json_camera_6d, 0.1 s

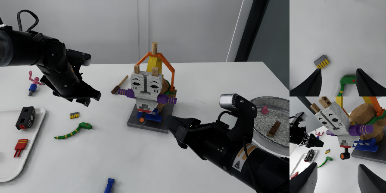R 73 57 407, -58 -30 76, 71 28 65, 49. L -192 8 578, 2 46 89, 95 27 -16, 45. Camera 470, -1 -76 -65
{"right": {"position": [0.073, 0.057, 0.407], "rotation": [0.407, -0.912, -0.049, 0.708, 0.281, 0.648], "gripper": 0.049}, "left": {"position": [-0.192, 0.008, 0.578], "rotation": [0.311, -0.849, 0.427, 0.950, 0.267, -0.161], "gripper": 0.045}}

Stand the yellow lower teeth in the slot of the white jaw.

{"right": {"position": [0.081, 0.061, 0.408], "rotation": [0.416, -0.908, -0.054, 0.716, 0.290, 0.635], "gripper": 0.050}, "left": {"position": [-0.216, 0.016, 0.594], "rotation": [0.100, -0.854, 0.510, 0.995, 0.097, -0.032], "gripper": 0.045}}
